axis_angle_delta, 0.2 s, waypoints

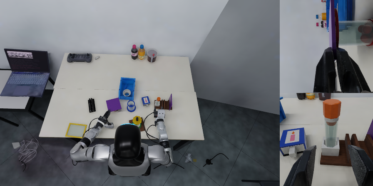R 346 -200 69, 98 2 -22, 2 -100 -1, 45. L 312 161 77, 88 -48 -2, -2 1 -100, 5. Camera -102 -35 1129, 48 -2 -88, 0 -100 2

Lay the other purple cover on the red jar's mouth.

right position: 0.0 0.0 0.0; gripper: 4.6
left position: 0.0 0.0 -0.3; gripper: 2.2
